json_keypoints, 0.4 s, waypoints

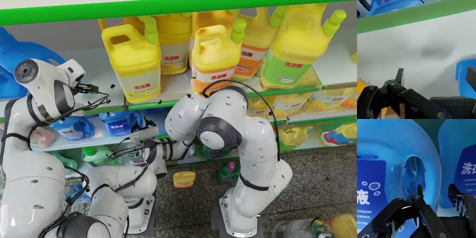R 376 252 130, 91 36 -19, 37 -93 -1, 42. L 355 444 399, 47 -1 -88, 4 100 0, 87. Camera -183 47 1138, 49 1 -87, 3 -100 1
{"right": {"points": [266.3, 208.8, 153.0, 364.3, 281.1, 130.0, 387.1, 223.4, 129.4]}, "left": {"points": [299.0, 445.5, 504.6, 357.2, 497.5, 398.8, 353.2, 390.1, 398.4]}}

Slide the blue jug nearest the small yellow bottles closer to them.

{"right": {"points": [298.2, 224.3, 145.2, 397.6, 294.8, 122.3, 419.5, 236.2, 122.0]}}
